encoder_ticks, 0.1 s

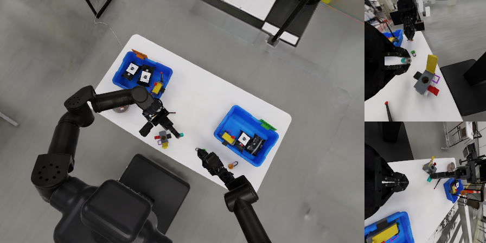R joints 110 -103 -78 -121 -48 15 20, 350 -155 121, 20 65 -73, 95 -31 0, 0. L joints -59 37 -71 -82 -51 -60 -28, 366 0 112, -12 -62 -78, 24 74 -63, 22. Camera 292 -82 1152, 15 9 -98, 52 -85 0
3301,880,1164,676,1500,2216,2277,0,1381,2464,1239,1111,1473,1368,1725,22

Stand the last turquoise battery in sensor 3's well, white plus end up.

3301,880,1164,676,1500,2216,2277,0,1416,2505,1247,1075,1586,1442,1642,0
